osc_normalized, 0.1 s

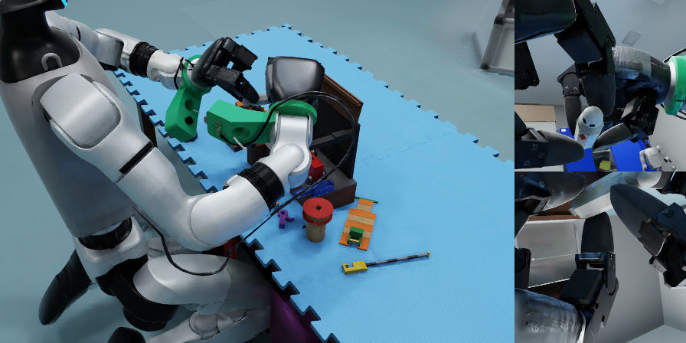R 318 -68 231, 37 63 -68, 21 66 72, 16, tips 7 75 124, 4 100 118, -42 46 51. L 290 -50 227, 55 -73 -39, 37 64 -67, 26, tips -5 -72 128, -6 -104 123, -46 -48 60. Camera -94 -681 655, 41 67 -62, 85 -53 0

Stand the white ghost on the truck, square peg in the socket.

[0.000, 0.000, 0.000, 0.000, 0.000, 0.000, 1.00, 0.000, 0.000, 0.000, 0.000, 0.000, 0.000, 0.000, 0.000, 0.000, 0.001, -0.003, -0.003, 0.003, 0.003, 0.004, 0.57, 0.000, 0.000, 0.000, 0.000, 0.000, 0.000, 0.000, 0.000, 0.000]
